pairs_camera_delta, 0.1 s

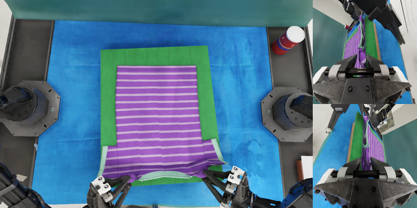R 150 218 652, -83 -31 46, -4 -79 -61, 27. L -84 233 639, 76 -39 53, -1 80 60, 27. Camera 816, 2 -23 -97

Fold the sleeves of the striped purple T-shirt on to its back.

R: position x=+11 y=+2 z=-13 rotation rx=-1.7 ry=+1.2 rz=+2.5 grip=+1 | L: position x=-10 y=+3 z=-12 rotation rx=-1.7 ry=-1.0 rz=-2.8 grip=+1
